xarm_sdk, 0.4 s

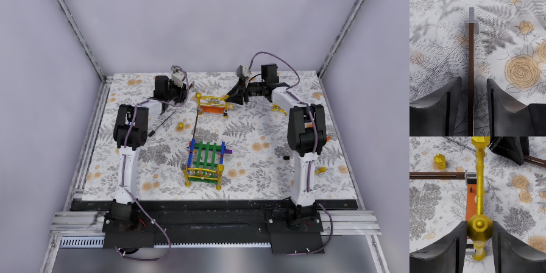R 495 -76 143, 12 97 -22, 99 -12 1, 25. L 624 131 27, 75 -54 -39, -59 -80 -2, 27. Camera -180 10 949, 51 2 -86, 0 -100 -2
right.set_servo_cartesian([494.9, -76.3, 143.3, 177.3, -77.1, 85.5])
right.set_gripper_position(250)
left.set_servo_cartesian([623.6, 131.1, 26.8, -176.6, -67.1, -39.5])
left.set_gripper_position(274)

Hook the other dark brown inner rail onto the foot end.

right.set_servo_cartesian([495.8, -77.7, 141.7, 177.7, -76.9, 84.8])
right.set_gripper_position(0)
left.set_servo_cartesian([623.8, 131.5, 24.1, -178.7, -66.5, -36.6])
left.set_gripper_position(285)
